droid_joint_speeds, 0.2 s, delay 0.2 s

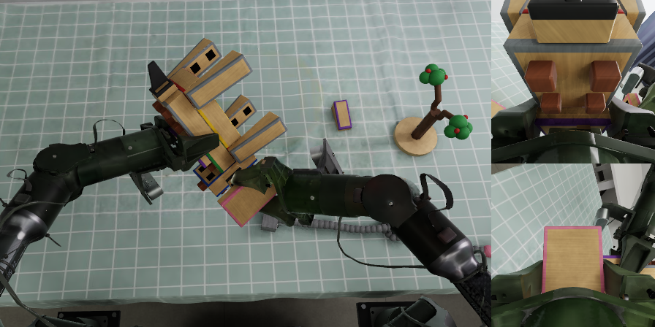R joints 32 67 -51 54 44 32, 208 -26 245, 25 79 -55, 36 45 82, 63. L joints -14 78 -50 -89 50 -108, 303 50 257, 40 -87 -28, -69 -49 54, 63. Camera 3 -12 856, 38 -1 -93, -3 -100 0

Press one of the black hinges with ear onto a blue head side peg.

[-0.01, 0.08, -0.03, 0.08, -0.06, -0.11, 0.78, 0.00, 0.00, 0.00, 0.00, 0.00, 0.00, 0.78]
